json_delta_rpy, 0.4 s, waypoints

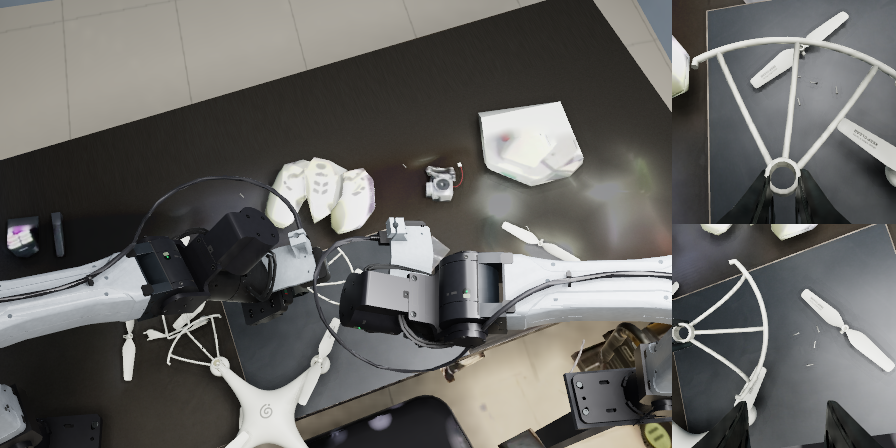R 127 -65 178, 46 24 -86, 3 -97 -25, 37. L 170 46 125, 17 -60 -78, -98 -18 -8, 14. Camera -162 13 1010, 43 -3 -90, -8 -100 -1

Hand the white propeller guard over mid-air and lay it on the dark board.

{"right": {"position": {"x": -0.1, "y": 0.1, "z": 0.1}, "rotation": {"roll": 0.1, "pitch": -0.1, "yaw": 0.0}, "grip": 0.36}, "left": {"position": {"x": 14.7, "y": -18.8, "z": 9.2}, "rotation": {"roll": -1.3, "pitch": -1.4, "yaw": 2.1}, "grip": 0.11}}
